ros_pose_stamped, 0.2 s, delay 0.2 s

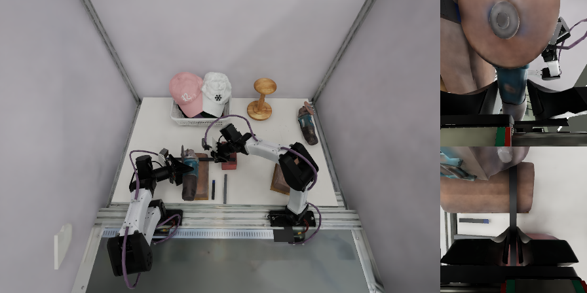R 268 53 83, -3 72 -70, 100 4 0, 14. L 166 165 157, 44 -86 -24, 16 -19 97, 64. Camera -178 15 964, 51 2 -86, 1 -100 -1
right_pose: {position: {x: 0.2680, y: 0.0528, z: 0.0826}, orientation: {x: -0.640, y: -0.663, z: -0.269, w: 0.280}}
right_gripper: {position: 0.0139}
left_pose: {position: {x: 0.1663, y: 0.1646, z: 0.1567}, orientation: {x: 0.761, y: 0.207, z: 0.128, w: 0.601}}
left_gripper: {position: 0.0641}

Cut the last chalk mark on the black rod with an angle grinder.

right_pose: {position: {x: 0.2680, y: 0.0529, z: 0.0831}, orientation: {x: -0.640, y: -0.662, z: -0.270, w: 0.280}}
right_gripper: {position: 0.0000}
left_pose: {position: {x: 0.1767, y: 0.1686, z: 0.1895}, orientation: {x: 0.774, y: 0.198, z: 0.126, w: 0.588}}
left_gripper: {position: 0.0232}
